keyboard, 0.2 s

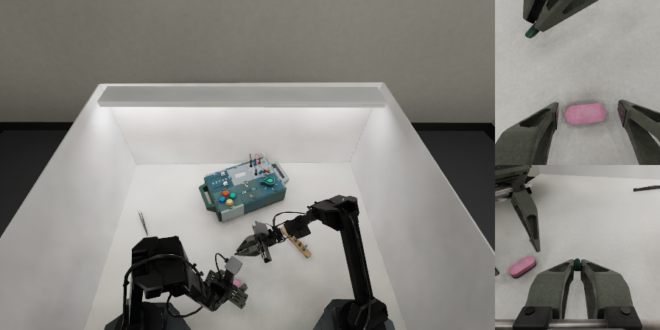R -17 920 389, -88 41 -24, -26 2 97, 6. L -34 937 290, 33 80 50, 84 -1 -54, 55. Camera 975, 1 74 67, 100 -1 0

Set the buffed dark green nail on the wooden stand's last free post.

R> x6 L> a7 r4 w14 i3 e7 l2 x16
